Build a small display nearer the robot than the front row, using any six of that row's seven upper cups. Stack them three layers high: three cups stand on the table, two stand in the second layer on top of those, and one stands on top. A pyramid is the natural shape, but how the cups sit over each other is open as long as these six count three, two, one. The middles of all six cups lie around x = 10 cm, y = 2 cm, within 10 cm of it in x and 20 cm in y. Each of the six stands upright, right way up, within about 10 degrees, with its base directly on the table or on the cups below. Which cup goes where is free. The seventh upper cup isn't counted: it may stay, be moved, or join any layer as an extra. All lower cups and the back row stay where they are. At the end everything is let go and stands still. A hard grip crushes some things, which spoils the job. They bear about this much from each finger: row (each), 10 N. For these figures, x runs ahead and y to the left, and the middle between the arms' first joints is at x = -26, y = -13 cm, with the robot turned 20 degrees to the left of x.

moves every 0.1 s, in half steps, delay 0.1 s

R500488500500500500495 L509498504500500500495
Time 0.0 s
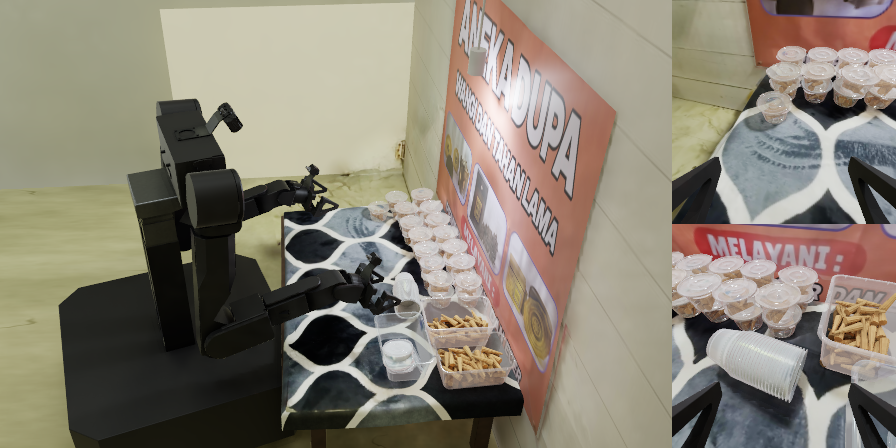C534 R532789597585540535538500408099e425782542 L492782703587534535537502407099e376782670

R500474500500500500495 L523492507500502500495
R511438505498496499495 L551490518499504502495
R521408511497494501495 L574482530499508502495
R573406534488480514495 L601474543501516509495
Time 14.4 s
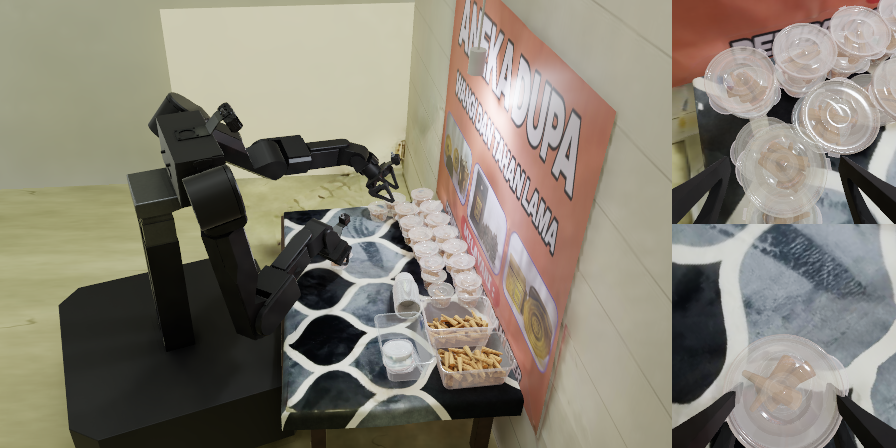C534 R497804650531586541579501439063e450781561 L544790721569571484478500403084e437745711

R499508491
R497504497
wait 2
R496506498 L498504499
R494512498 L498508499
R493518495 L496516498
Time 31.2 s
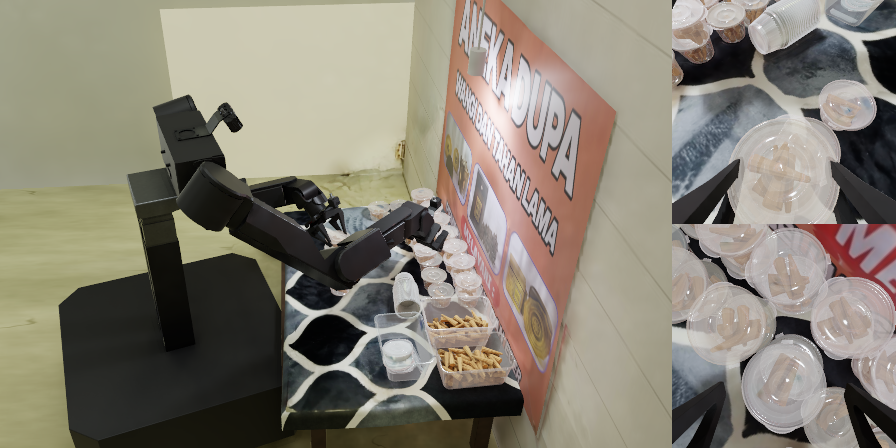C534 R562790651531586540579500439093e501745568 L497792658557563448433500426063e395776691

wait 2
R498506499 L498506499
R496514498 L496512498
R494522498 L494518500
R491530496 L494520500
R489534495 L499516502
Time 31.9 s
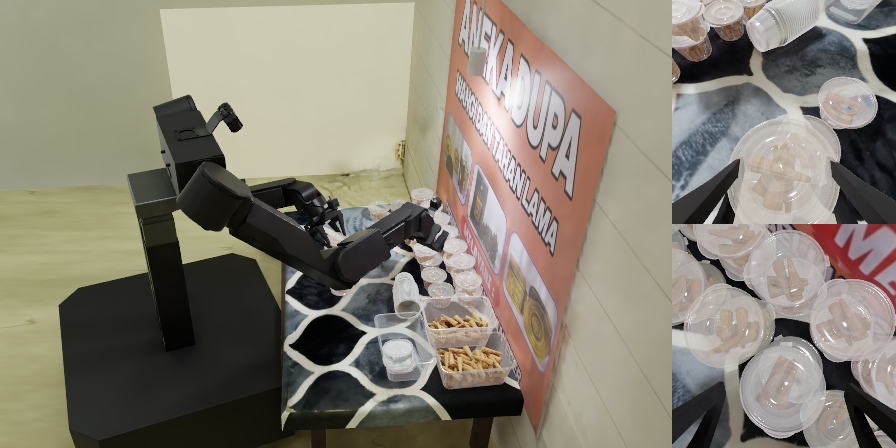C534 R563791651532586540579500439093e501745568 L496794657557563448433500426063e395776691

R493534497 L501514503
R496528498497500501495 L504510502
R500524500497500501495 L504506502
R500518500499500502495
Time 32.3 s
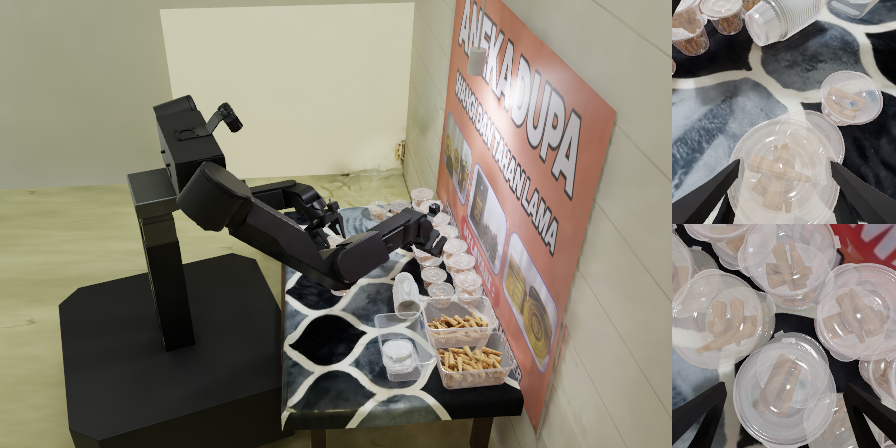C534 R562796651532586540579499439090e500746569 L496796658557563448433500426063e394776691

R503512499499502502495 L504498502
R503504499500500500495 L504498500
R500500500500500500495 L504498500
R500498500500500500495 L503498499500500500525
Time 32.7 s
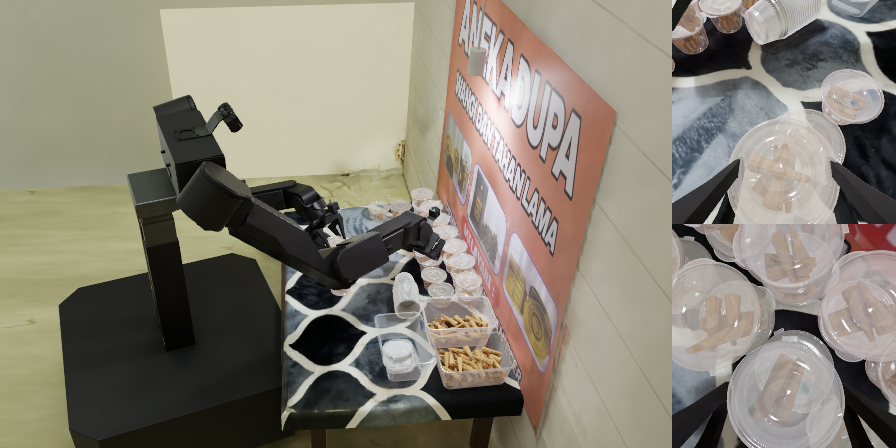C534 R562798651531587539579500438083e500746570 L496797658557564448433500426063e394776691

R500498500500500500495 L503496499500500500525
R502498501500500500495 L501496498500500500514
R500498500500500500495
R500498500500500500495 L501496498
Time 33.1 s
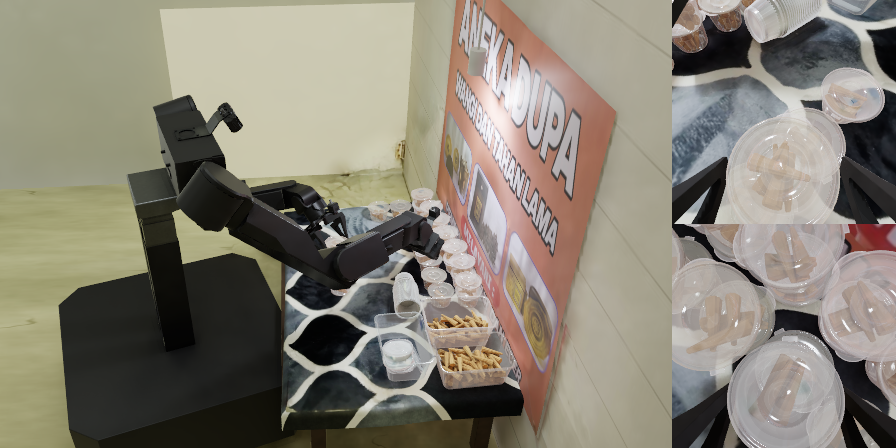C534 R562798651531587539579500439075e500746570 L496797658557564448433500426087e394776691

R501498503500500500495 L502496496
R502498501500500500495 L501496498
R501498503500500500495 L501496498
R502498501500500500495 L501496498
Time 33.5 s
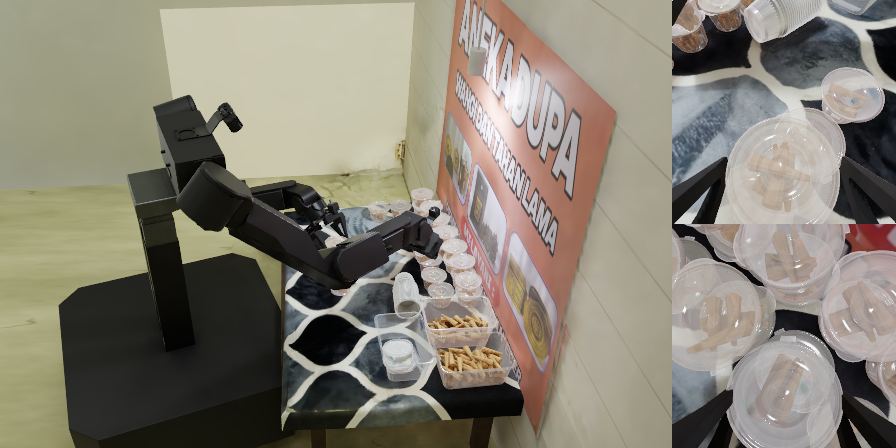C534 R562798651531587539579500439068e500746570 L496797658557564448433500426087e394776691

R502498501500500500495
R503498499500500500495
R500498500500500500495
R500498500500500500495
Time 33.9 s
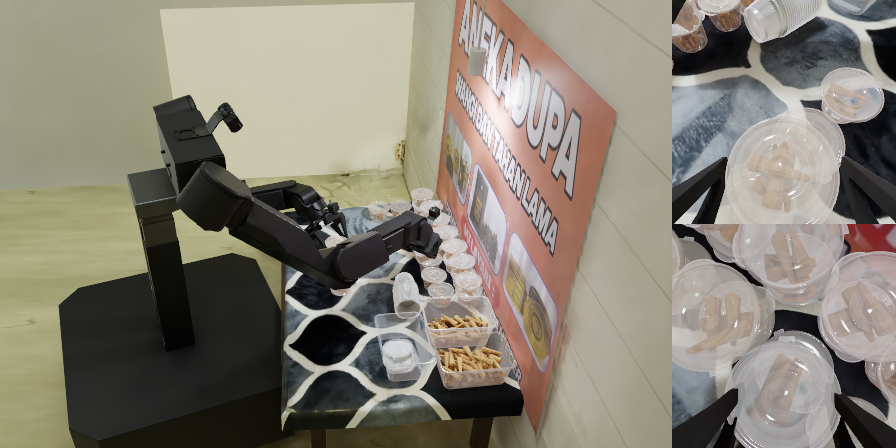C534 R562798651531587539579500438062e500746570 L496797658556564448433500426087e394776691

R500498500500500500495
R508486497500500500495 L506486507
R514474493500500500508 L509474515
R504442491 L517442522
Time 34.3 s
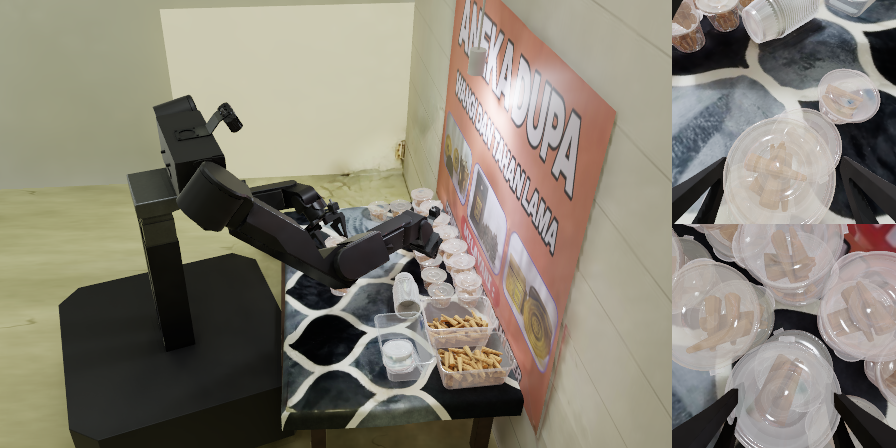C534 R562797651530587538579499439062e500746570 L496796657556564447432498427087e395776691

R487422488 L518416525
R440420484506498496500 L554420552505492498500
R397440471506500496500 L587436578508484501500
R360476467505496498500 L613460593509480506500
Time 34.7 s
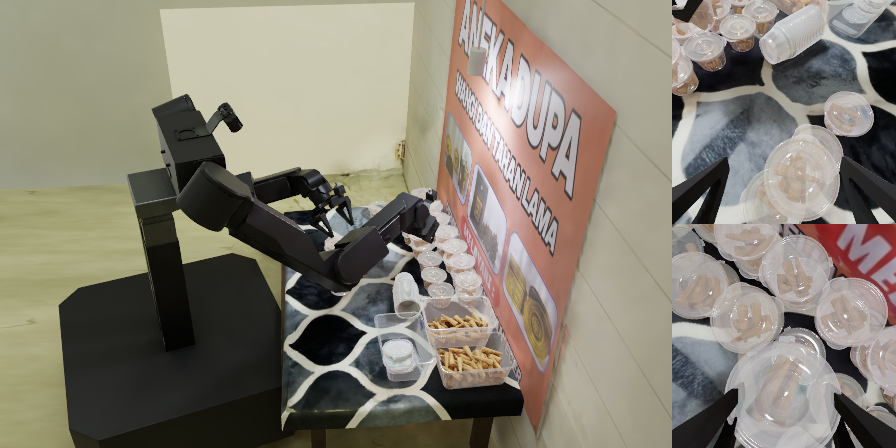C534 R555783650531588537578499437062e499747566 L503783663556565449434499425087e403772696

R355486469503494497500 L617480590505480509500
R360484472504496495500 L621500579504476512500
R359490471504496495500 L626508562504476512500
R357508470 L627516534501480513500
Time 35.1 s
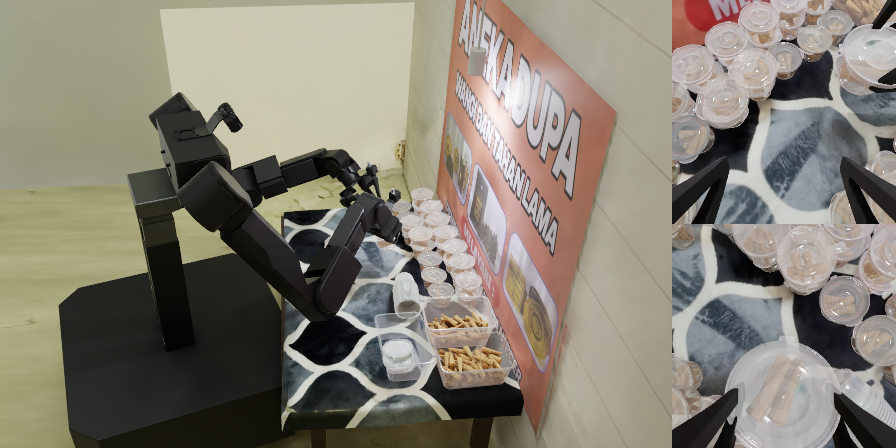C534 R528780645531587539578500437062e488760556 L526777681561570462447501416087e423763701

R362518468 L626522525503480514500
R385530469e454526458 L605534512503482514500
R404538472e463518459 L586544500501486513500
R444546473 L550560499500492511500
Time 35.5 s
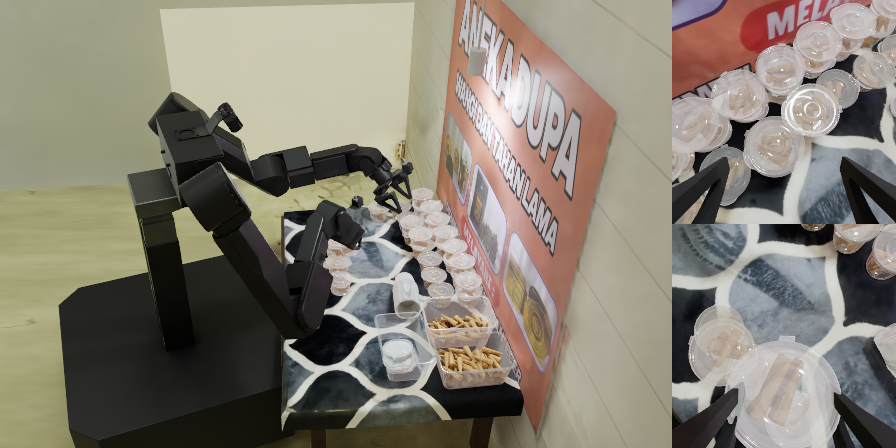C534 R504784642531586540579501438062e476768550 L551778685562573472458501409087e443751699

R464554481 L522568500500494511500
R486548481 L501556507501496509500
R497540480495502502500 L496542500500500506500
R502528479493502501500e505494483 L499520497
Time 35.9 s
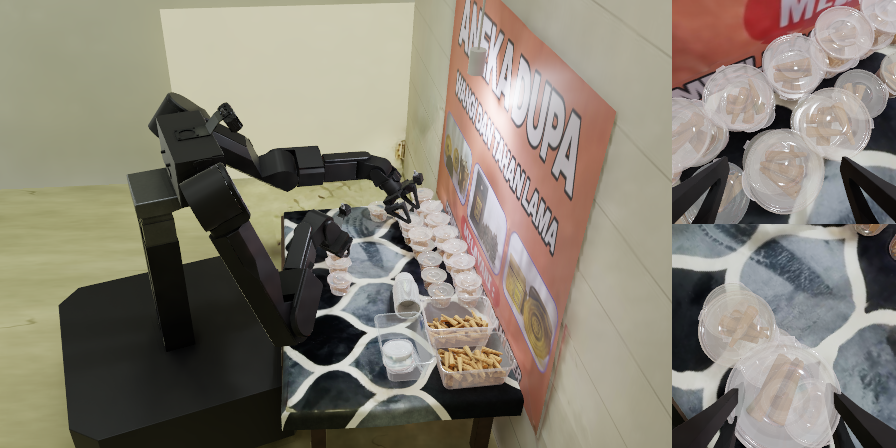C534 R497790642531585543580501440062e472771547 L556788686560575474462499408087e450745697

R500520478495502502500e507492483 L499510497
R501514481 L502502496
R509508484 L502502496
R508506486 L502502496
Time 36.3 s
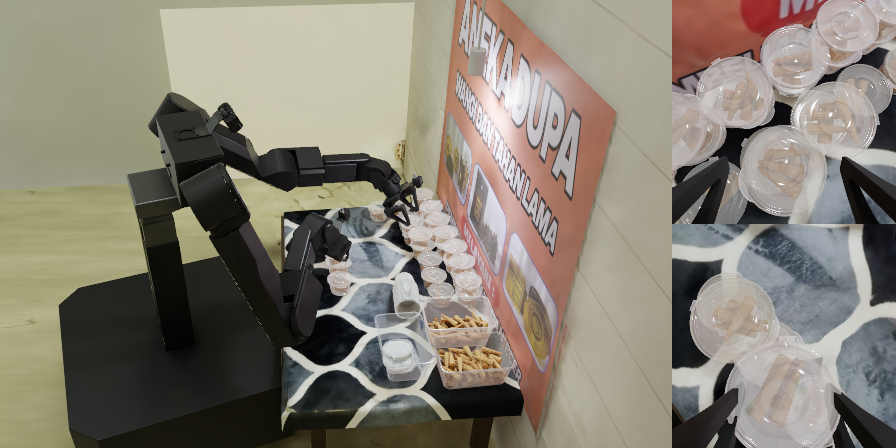C534 R496792641530586541580501440062e472770546 L555789686560576474462499408087e450745697

R509506484 L502502496
R507506488 L502502496
R502502494
hold
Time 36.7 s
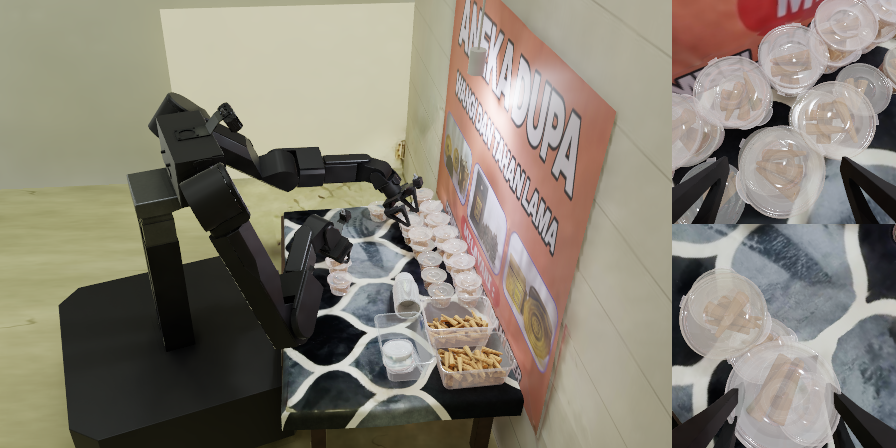C534 R497793639530586540579501439062e473770545 L555790685559576474461499408087e450745697

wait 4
R499508497 L497506501
R498514495 L495512502
R496522494 L490520503
R494526493 L488528504
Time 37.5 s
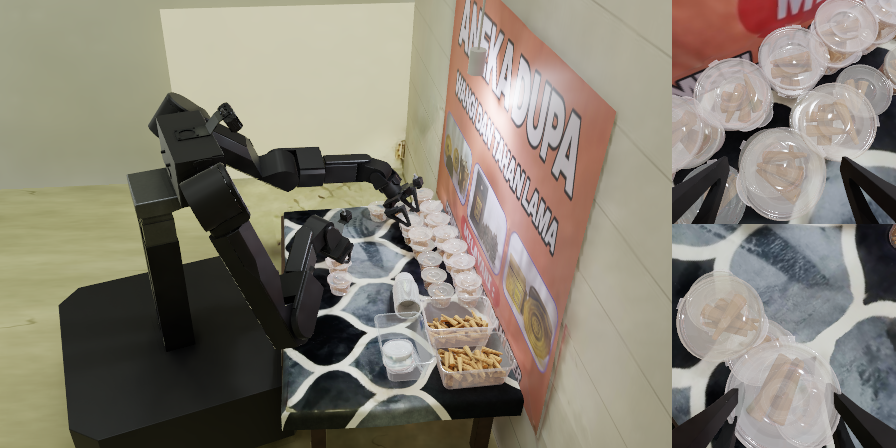C534 R498793639531586541579500439062e473770545 L556790685560575474461499408087e450745697

R493526495 L489532506
R494524498e505496498 L489538506
R496518498e509494499 L491536507500498504495
R499512497 L496528505500498504495
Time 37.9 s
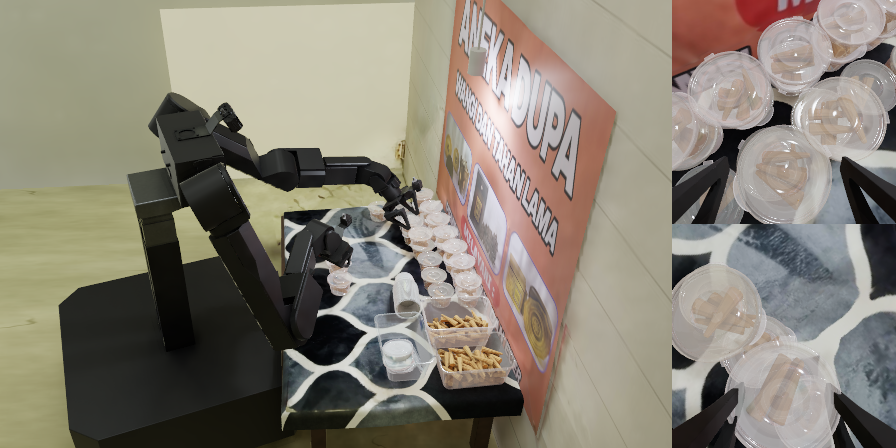C534 R497797639530586541579501439062e472770544 L555793686561575474461500408086e450745697

R506500502 L499520502499500502495
R503500503 L502510501499500502495
L501502503501498503495
L499500502500500500495
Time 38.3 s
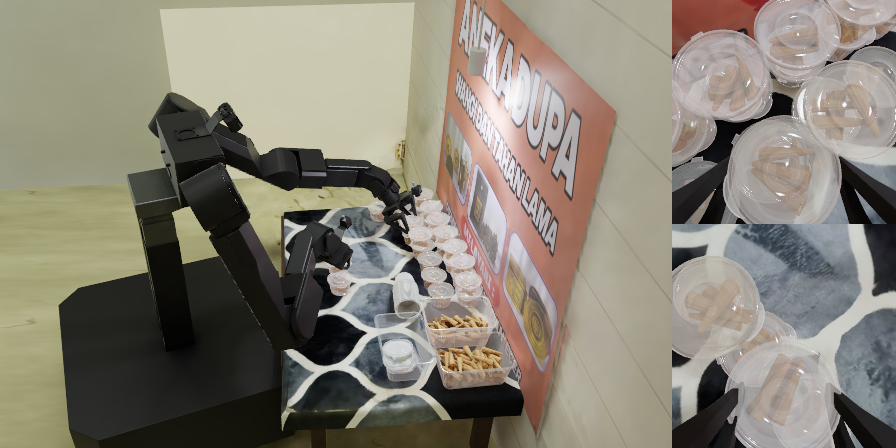C534 R497798638530587540579501439062e473770544 L555797686559576474461499408078e451744696

R501498503498500499526 L499500497500500500495
R499498502500500500526 L499502502500500500495
R501498503501500498515 L500500500500500500495
Re508494501 L499502502502500501495
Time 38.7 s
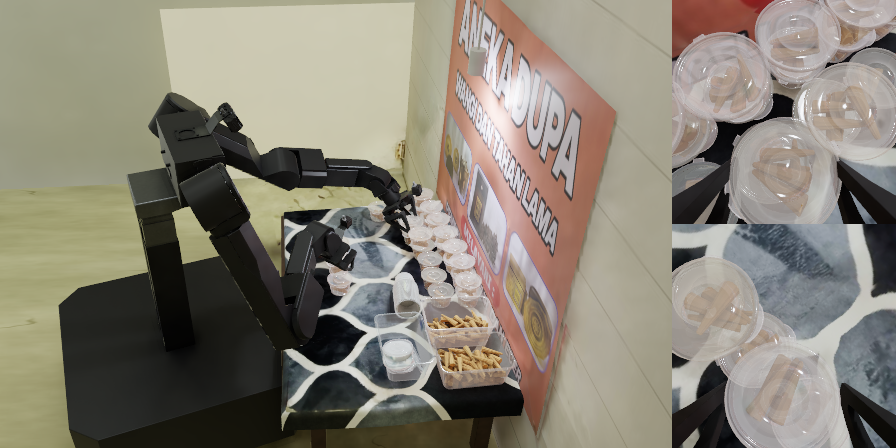C534 R498798639530587540579500439086e473769544 L555797686559576474461499408070e451744696

Re508494501 L500500500500500500495
L500500500500500500495
R502500496 L500500500498500499495
L500500500500500500495
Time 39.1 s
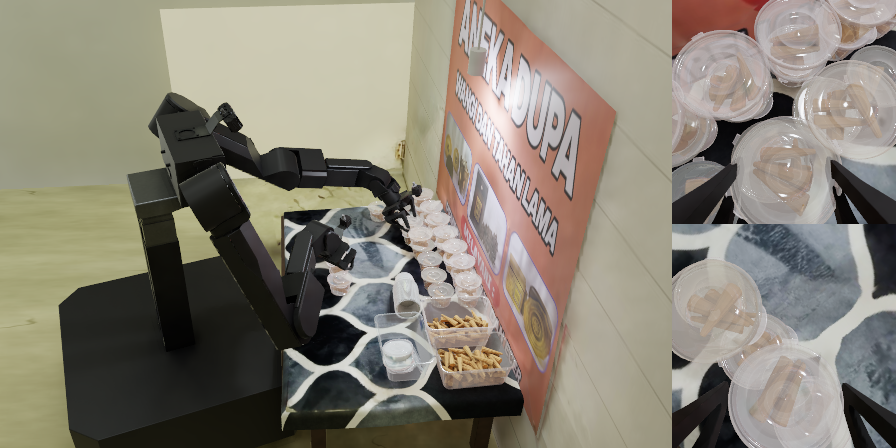C534 R497798639531586540579500439086e474769544 L555797686559576474461499408063e452744696

L499500502500498500495
L500500500500500500495
L500500500500500500508
hold
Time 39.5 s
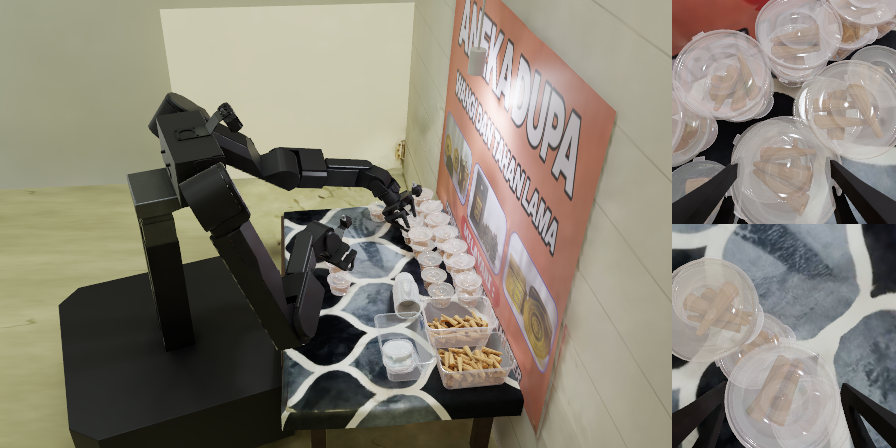C534 R498798639531586540579500439086e474769544 L555797686559576475461499408063e452744696

hold
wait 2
R507488499 L496488505
R514478497 L491474511
R514448497 L491436507
